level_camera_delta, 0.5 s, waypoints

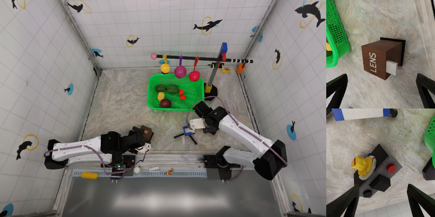R 222 819 364, 13 93 33, -16 -31 94, 60. L -157 812 281, 28 82 51, -33 58 -75, 88. Camera 945, -3 87 50, 100 4 0

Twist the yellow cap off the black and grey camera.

R501516474488449479500 L492510507502495503499
